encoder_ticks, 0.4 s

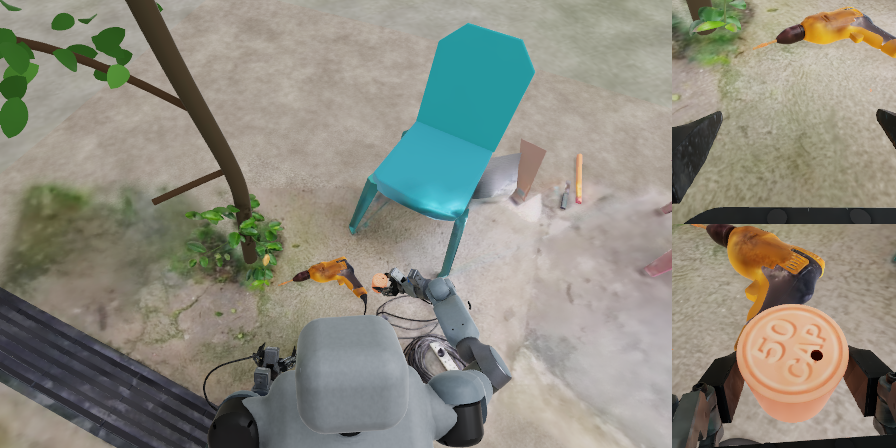R joints -40 60 -1 52 12 1 -45, 565 -178 119, 45 65 -61, 82 -58 0, 61. L joints 114 -74 -28 -123 -10 14 -2, 303 197 244, 81 -14 -57, -17 -99 1, 101. Camera -108 23 1607, 54 -3 -84, -7 -100 -1
1594,2730,2033,2636,2184,2059,1532,61,3349,1205,1729,649,1935,2208,2030,101

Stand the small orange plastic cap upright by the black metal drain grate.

1562,2739,2026,2702,2177,2023,1569,20,3353,1207,1724,649,1933,2204,2033,101
